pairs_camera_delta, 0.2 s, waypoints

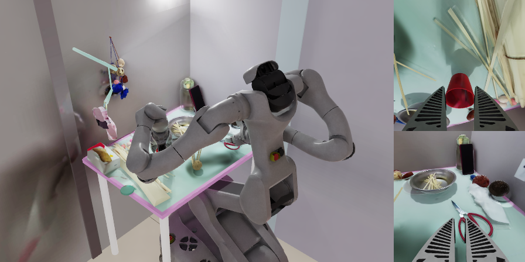R 164 42 2036, -40 11 91, 87 -28 41, 22. L -171 91 1961, -5 43 90, -99 10 -10, 65. Camera 1248, 0 -83 -56

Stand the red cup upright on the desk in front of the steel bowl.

R: rotation rx=+0.0 ry=-0.1 rz=+0.0 grip=-1 | L: position x=-5 y=-5 z=+12 rotation rx=-1.1 ry=+0.4 rz=+3.9 grip=-11
